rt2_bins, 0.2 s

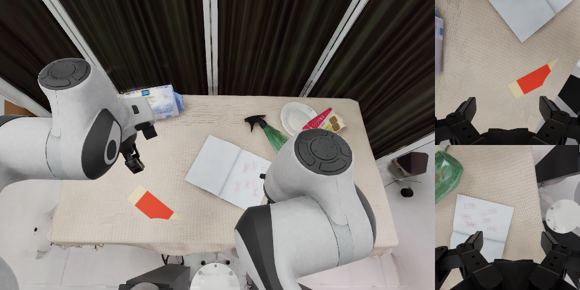R 315 -93 265, 0 -1 -100, -99 16 0, 79. L 411 273 271, 1 3 -100, -88 -48 -2, 85. Camera 199 33 862, 39 3 -92, 7 -100 0

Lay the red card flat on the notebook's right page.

0 128 149 122 128 127 122 18 139 130 123 129 127 144 0
